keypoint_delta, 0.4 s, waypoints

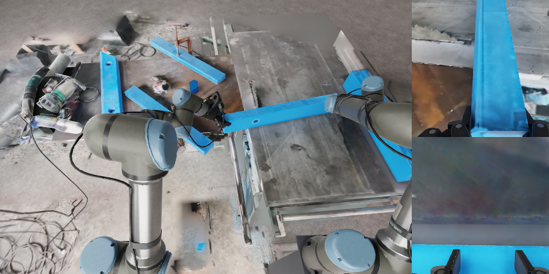R 801 963 722, 42 91 3, -8 0 100, 61. L 90 915 713, 68 72 17, 24 1 -97, 50. Camera 995, -1 83 56, 100 1 0

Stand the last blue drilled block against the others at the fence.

R358416512468516514459510503 L500500500491500539509501461
